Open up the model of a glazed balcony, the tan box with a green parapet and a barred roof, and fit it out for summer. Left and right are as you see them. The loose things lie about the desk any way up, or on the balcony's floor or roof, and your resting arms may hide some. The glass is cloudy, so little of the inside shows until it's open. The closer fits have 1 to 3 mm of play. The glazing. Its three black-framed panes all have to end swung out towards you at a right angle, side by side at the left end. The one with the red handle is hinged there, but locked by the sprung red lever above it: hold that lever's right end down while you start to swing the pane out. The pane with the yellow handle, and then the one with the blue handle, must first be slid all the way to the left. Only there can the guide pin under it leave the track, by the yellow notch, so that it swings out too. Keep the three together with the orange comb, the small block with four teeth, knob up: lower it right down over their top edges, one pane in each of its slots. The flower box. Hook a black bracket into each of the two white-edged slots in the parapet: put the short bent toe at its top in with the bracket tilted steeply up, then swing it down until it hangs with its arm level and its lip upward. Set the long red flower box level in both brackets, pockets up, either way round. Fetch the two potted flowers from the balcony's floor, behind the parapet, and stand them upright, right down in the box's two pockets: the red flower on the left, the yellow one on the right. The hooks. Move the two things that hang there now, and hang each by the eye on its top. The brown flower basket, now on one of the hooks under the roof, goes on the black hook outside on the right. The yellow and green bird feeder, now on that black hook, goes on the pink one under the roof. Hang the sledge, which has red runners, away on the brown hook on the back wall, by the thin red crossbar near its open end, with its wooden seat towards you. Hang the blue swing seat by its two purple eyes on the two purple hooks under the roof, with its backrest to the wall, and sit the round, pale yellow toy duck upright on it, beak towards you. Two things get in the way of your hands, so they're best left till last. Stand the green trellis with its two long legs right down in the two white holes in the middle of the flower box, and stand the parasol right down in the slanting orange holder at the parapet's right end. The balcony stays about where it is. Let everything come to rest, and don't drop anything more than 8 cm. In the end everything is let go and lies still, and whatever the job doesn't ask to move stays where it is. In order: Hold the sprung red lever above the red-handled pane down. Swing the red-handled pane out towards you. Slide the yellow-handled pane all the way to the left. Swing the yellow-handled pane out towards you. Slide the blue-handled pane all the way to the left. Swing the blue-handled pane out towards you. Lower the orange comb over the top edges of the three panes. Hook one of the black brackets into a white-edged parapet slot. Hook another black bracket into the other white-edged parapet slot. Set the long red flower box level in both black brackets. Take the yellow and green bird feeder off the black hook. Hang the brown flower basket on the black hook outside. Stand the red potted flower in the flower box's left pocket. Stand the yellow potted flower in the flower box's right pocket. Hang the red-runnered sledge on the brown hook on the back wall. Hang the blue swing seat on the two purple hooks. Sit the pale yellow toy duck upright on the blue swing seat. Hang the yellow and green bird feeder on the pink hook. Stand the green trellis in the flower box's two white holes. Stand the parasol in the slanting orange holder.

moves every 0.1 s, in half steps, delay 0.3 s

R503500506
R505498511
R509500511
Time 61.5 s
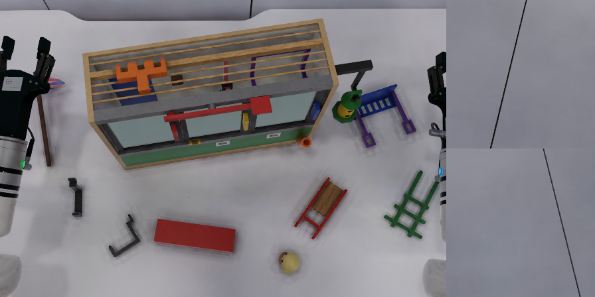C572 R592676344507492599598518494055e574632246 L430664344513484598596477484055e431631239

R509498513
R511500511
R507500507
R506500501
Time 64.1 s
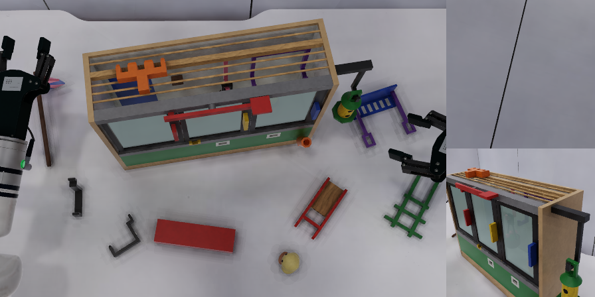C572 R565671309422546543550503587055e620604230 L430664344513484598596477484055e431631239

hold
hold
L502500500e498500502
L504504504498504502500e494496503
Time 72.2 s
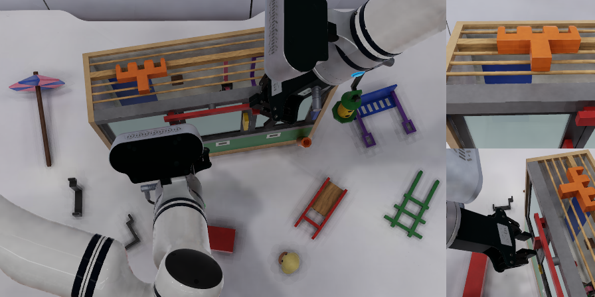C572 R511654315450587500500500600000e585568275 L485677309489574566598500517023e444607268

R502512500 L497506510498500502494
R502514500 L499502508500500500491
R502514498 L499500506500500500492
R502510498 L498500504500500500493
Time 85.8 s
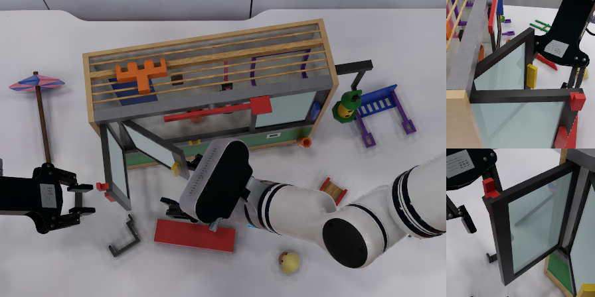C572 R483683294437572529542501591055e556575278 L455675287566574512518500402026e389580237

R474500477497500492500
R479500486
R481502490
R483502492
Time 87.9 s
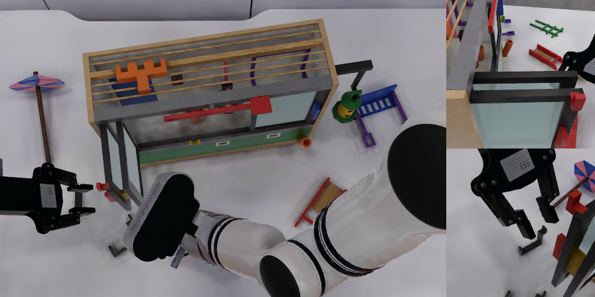C572 R477682282445579526543501590055e538566273 L455675287566574512518500402026e389580237

R568492540500526498500
R572492538500526498500
R574492539498528498500
R574492539500528498500
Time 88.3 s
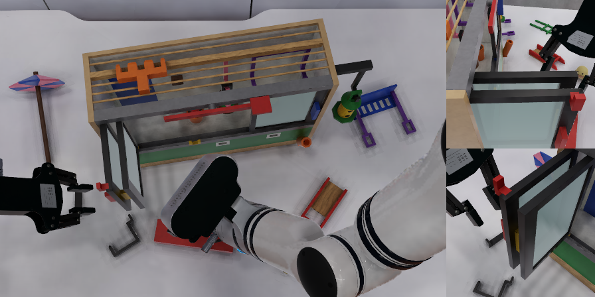C572 R489680288450580533556501583055e545564275 L455675287566574512518500402026e389580237

R575490535500528498500
R577490533500528498500
R577490535502528500500
R579490533502528500500
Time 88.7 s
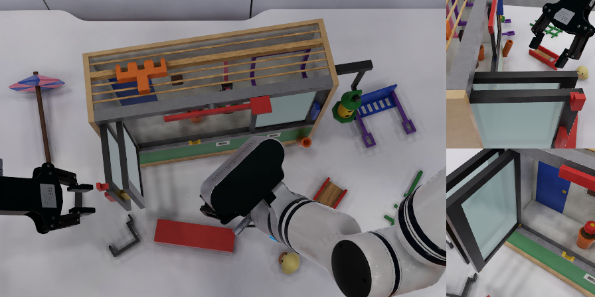C572 R502679295458581540570501572055e553562276 L455675287566574512518500402026e389580237

R577490531502526500500
R577490535502526500500
R576492537502528500500
R573494534502526500500
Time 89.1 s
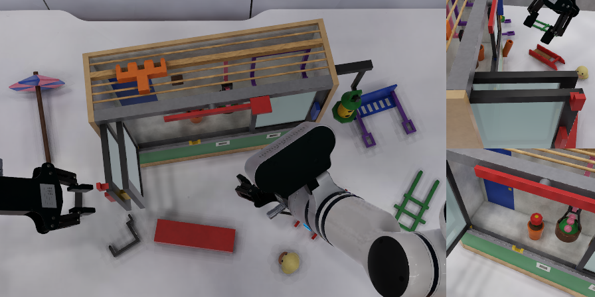C572 R516677300465581548581500558055e561562277 L455675287566574512518500402026e389580237

R560500539502522500500
R549506546504520500500
R525510543502512500500
R508514533
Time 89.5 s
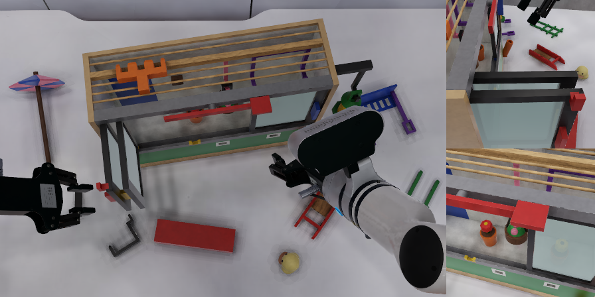C572 R529675307473580554590500544055e569561277 L455675287566574512518500402026e389580237

R497514528
R497516526
R499512512
R504506502
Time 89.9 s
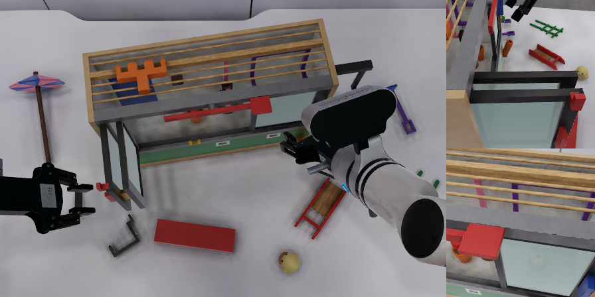C572 R532677315476579557592500539055e571562277 L455675287566574512518500402026e389580237

R496504496500500500500
R487502494500496500500
R479504492
R475502491498494500500
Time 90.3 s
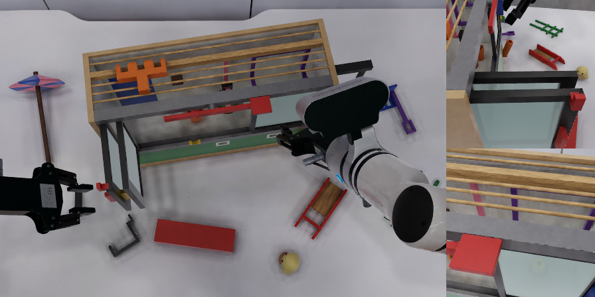C572 R531678318476579557592500539055e570563277 L455675287566574512518500402026e389580237

R459502489500492500500
R447502488500492500500
R437502487500490500500
R439502487500490498500
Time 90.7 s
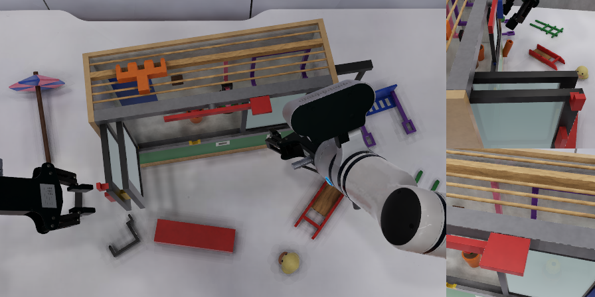C572 R526678316474579556591501542055e567564278 L455675287566574512518500402026e389580237

R439502487500490498500
R437502485500490500500
R437502485500490500500
R441502487498490500500
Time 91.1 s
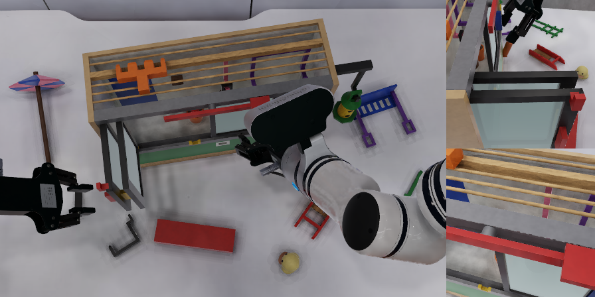C572 R514679314470579554588500548055e559564278 L455675287566574512518500402026e389580237

R463502492498494500500
R471502493500496500500
R469502492500496498500
R467502492500494498500
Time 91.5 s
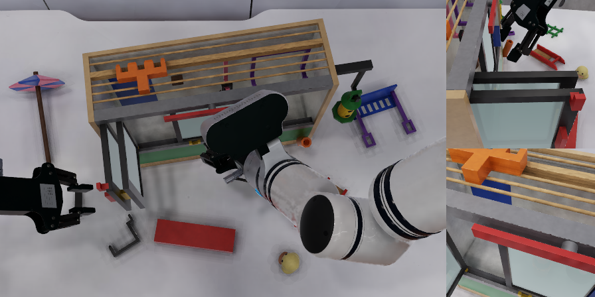C572 R502678312466579551584501554055e551565277 L455675287566574512518500402026e389580237

R476500495
R482500496
R484500496500498500500
R484502496
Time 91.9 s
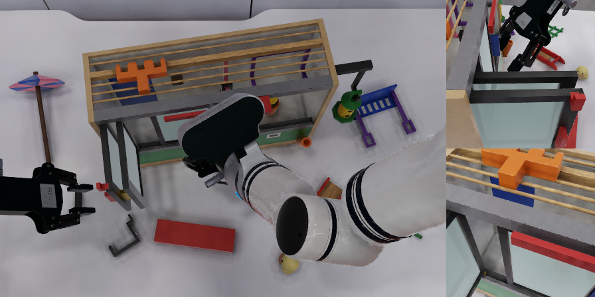C572 R496679310465579551582500557055e546565275 L455675287566574512518500402026e389580237

R490502497
R492502497
R492502499
R490502499
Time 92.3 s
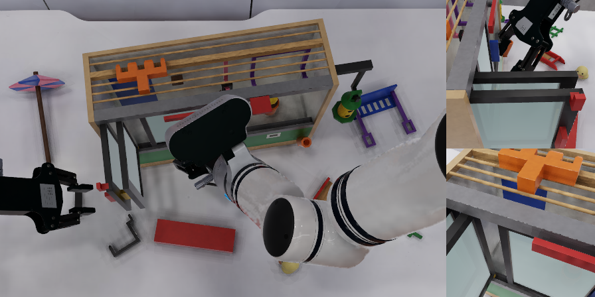C572 R492679310464579550582500558055e543565275 L455675287566574512518500402026e389580237

R490500497
R494500497
R496500498
R496500498
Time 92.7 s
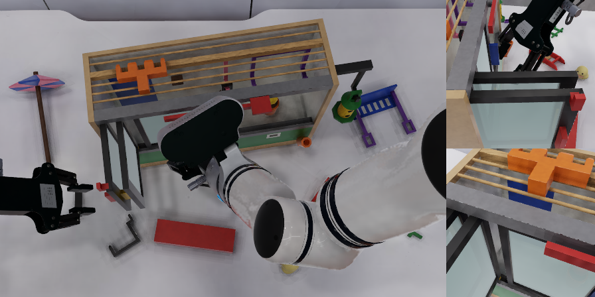C572 R491679309465579550582500557055e542565274 L455675287566574512518500402026e389580237

R496500498
R496500498
R496500498
R496500498
R496500498
R500502496502492502500
R507504495504486504500
R515506494503478506500
R523508493505474507500
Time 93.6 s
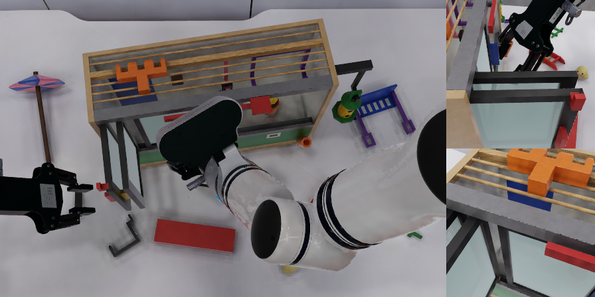C572 R491679309465579551582500558055e542565274 L455675287566574512518500402026e389580237

R531510493505472507500
R539512496505474507500
R537512510507474509500
R530512517505474509500
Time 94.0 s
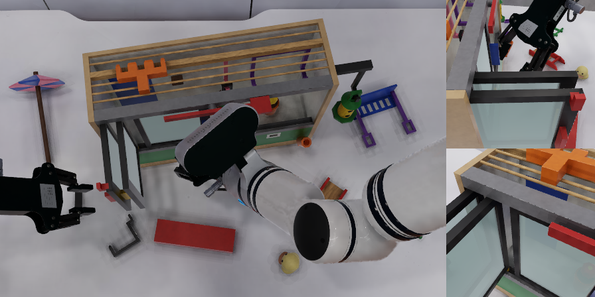C572 R492679308452575546570500571055e555570278 L455675287566574512518500402026e389580237

R532514524505476507500
R530516521505476507500
R530518516504482504500
R535522510502488500500
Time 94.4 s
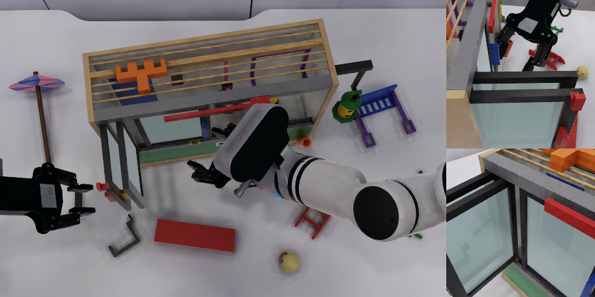C572 R495680308438569538553501585055e574579278 L455675287566574512518500402026e389580237

R524518503
R520516500
R496506502
R481502508
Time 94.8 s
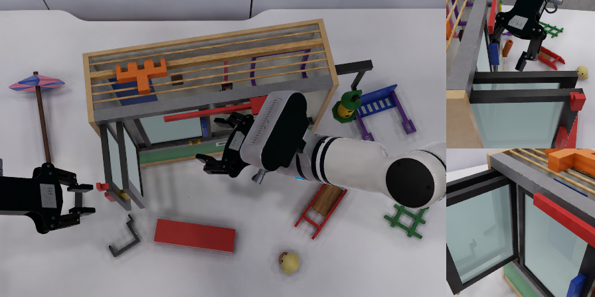C572 R497682311431565531541500591055e589589273 L455675287566574512518500402026e389580237

R469500511
R467500510
R478502500
R485500492
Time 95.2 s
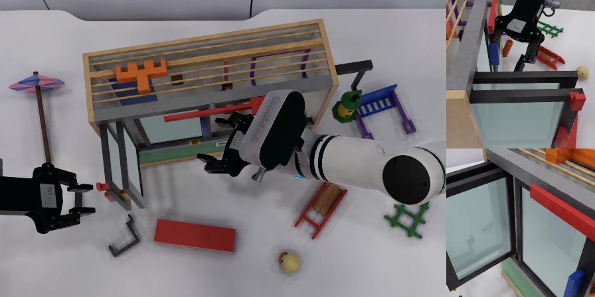C572 R496683312431566531541500591055e588590273 L455675287566574512518500402026e389580237

R496502481
R499500476
R502500466
R502496464
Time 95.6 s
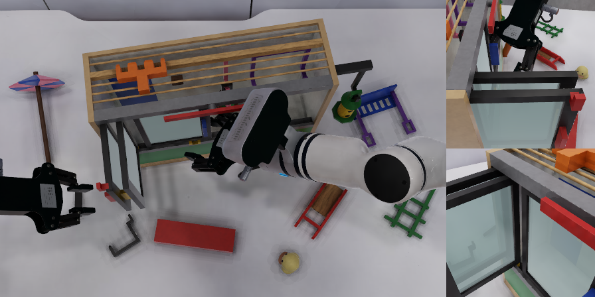C572 R492683312431566531541500591055e583589275 L455675287566574512518500402026e389580237

R497496455496500496500
R493496451495500491500
R483494452497500492500
R476496447495500489500
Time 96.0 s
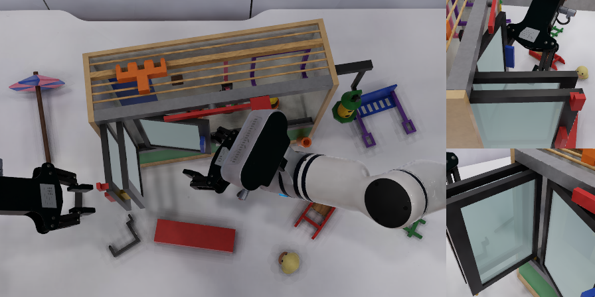C572 R492683304432567530541500591055e580585276 L455675287566574512518500402026e389580237

R468496448493500487500
R461496451493498487500
R460498459495498489500
R465500468497498490500
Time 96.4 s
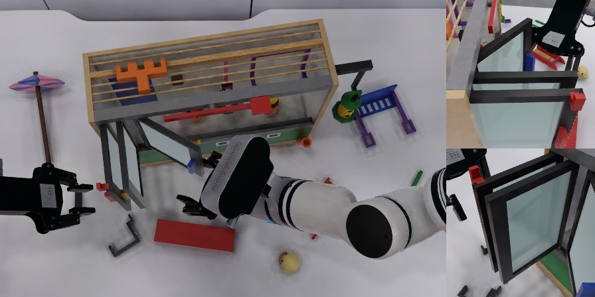C572 R489683295437572529542501591055e568578279 L455675287566574512518500402026e389580237

R476500477497500492500
R482502484
R483502488
R483502490
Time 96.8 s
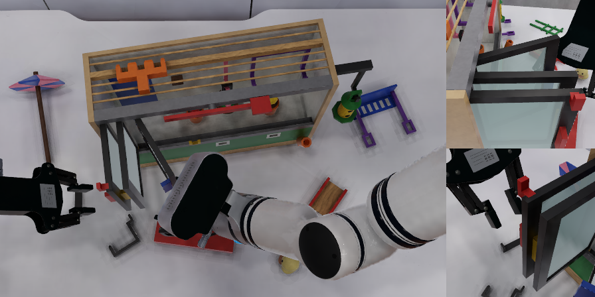C572 R482682288442578526542501591055e552571278 L455675287566574512518500402026e389580237

R491502495
R492502497
R490500497
R488500497
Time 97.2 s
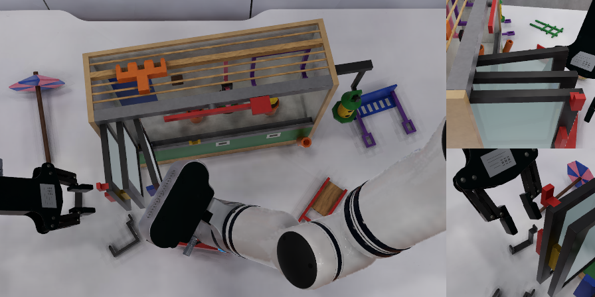C572 R478682285443578525541501591055e547570276 L455675287566574512518500402026e389580237

R490500499
R492502501
R496502502
hold
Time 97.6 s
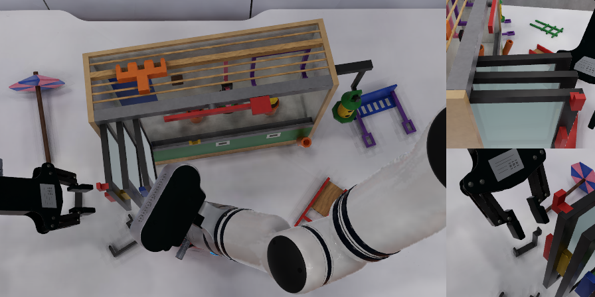C572 R476682284443578525541501591055e544570276 L455675287566574512518500402026e389580237

hold
hold
R519496496 L479494492501498508500
R539494492 L459488485500494514500
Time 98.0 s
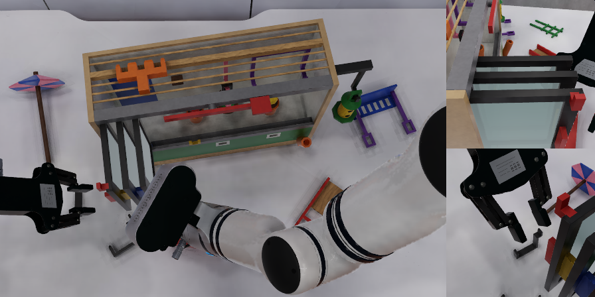C572 R475682284443579525542501591055e544570276 L455675287566574512518500402026e388579237

R547484497504498502500 L446486482502494518500
R544474503507494507500 L446484482502492520500
R540460504510488517500 L465490488501496512500
R542450507511484525500 L484496498
R544442517503488527494
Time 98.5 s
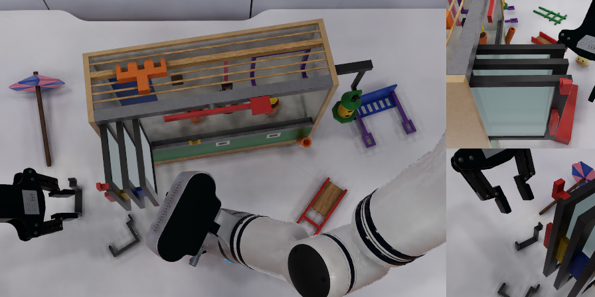C572 R481680282441577525539500592055e551570277 L449673284558580514521502402026e387572234

R549442526495492524494
R549452532496494518500
R552462538485500508494
R546458539471502507495
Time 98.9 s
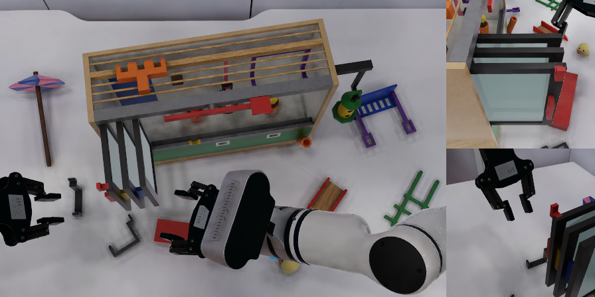C572 R485669281426564519526503596052e576574277 L445672283555582515522503402026e387568232

R543482531480504500500
R540504519473508493500
R511474525466508496500
R507468543464514494494
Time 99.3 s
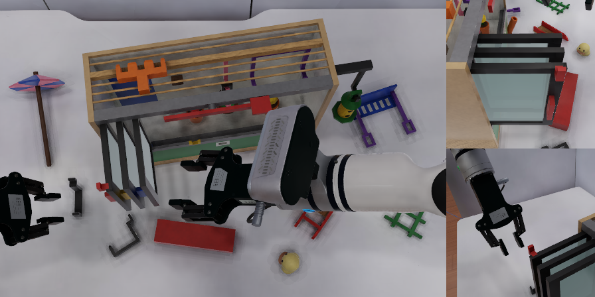C572 R490657289419558510523515596046e600579268 L445672283555582515522503402026e387568232

R504476533465512488494
R496474534469514486493
R492476533472516485500
R489480529474516483500
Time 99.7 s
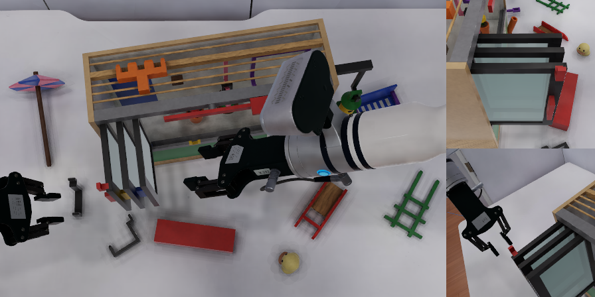C572 R494653294422563502531537588042e599578268 L445672283555582515522503402026e387568232

R484478530474516483500
R483480528476518481495
R481482528478520479495
R479484524482520480495
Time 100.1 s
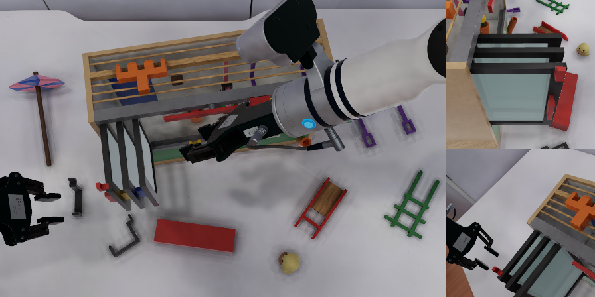C572 R493649301430571497547550573038e589570273 L445672283555582515522503402026e387568232

R477486526484520478500
R477488524487522476495
R473488523489524477500
R474490519493522477500
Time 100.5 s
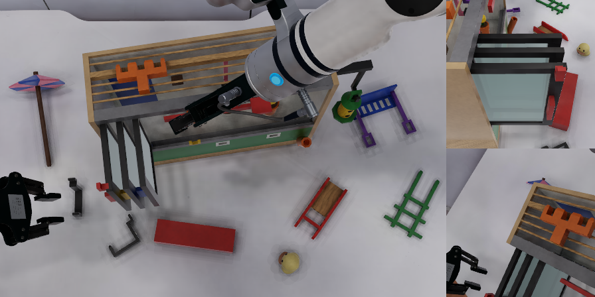C572 R490647307441580495565552555033e575563276 L445672283555582515522503402026e387568232

R474492519497524475500
R472494517503524474500
R470494515507522475500
R471496511513520475500
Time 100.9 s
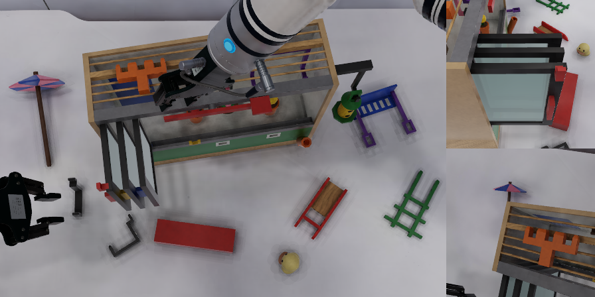C572 R486645312454589498583543537029e559559276 L445672283555582515522503402026e387568232

R473498511517520474500
R471500507523514476500
R472504503527512479500
R476508497528504483500
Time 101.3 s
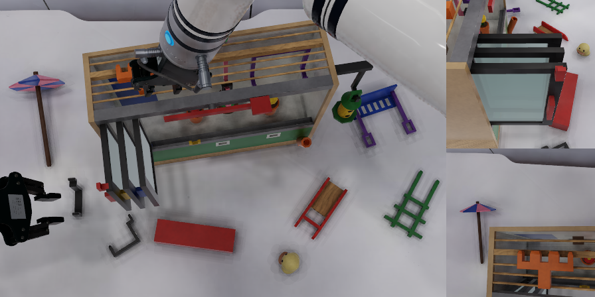C572 R482644316472595511594525522029e542557272 L445672283555582515522503402026e387568232

R480510496526498485500
R488508497519498488500
R490510497513498493500
R494512499511498495500
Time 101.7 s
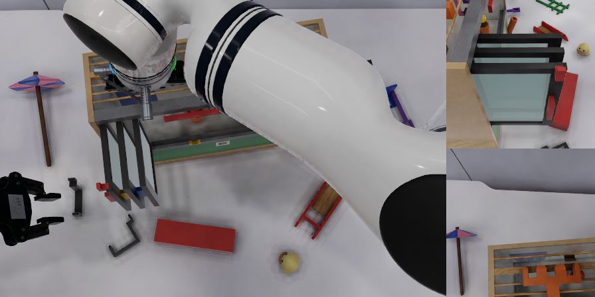C572 R478645318487595530598508516029e530554264 L445672283555582515522503402026e387568232

R496514500511496495500
R496512500508496497500
R498506500
hold
